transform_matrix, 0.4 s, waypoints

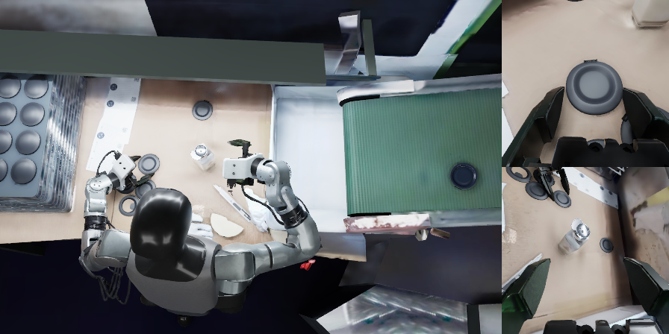R 274 -79 202, 29 73 -62, 89 4 46, 81. L 267 191 6, 62 -58 -53, -68 -73 1, 63. Camera -65 -182 1399, 26 4 -96, 14 -99 0
right matrix: -0.357 0.889 0.286 0.274 0.684 0.040 0.728 -0.079 0.636 0.456 -0.623 0.202; gripper: 0.081
left matrix: 0.392 -0.682 0.617 0.267 -0.352 -0.731 -0.585 0.191 0.850 0.013 -0.527 0.006; gripper: 0.063

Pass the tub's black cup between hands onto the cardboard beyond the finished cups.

right matrix: -0.362 0.887 0.286 0.275 0.683 0.044 0.729 -0.079 0.634 0.459 -0.622 0.202
left matrix: 0.397 -0.683 0.612 0.267 -0.357 -0.730 -0.583 0.191 0.846 0.013 -0.534 0.005; gripper: 0.082
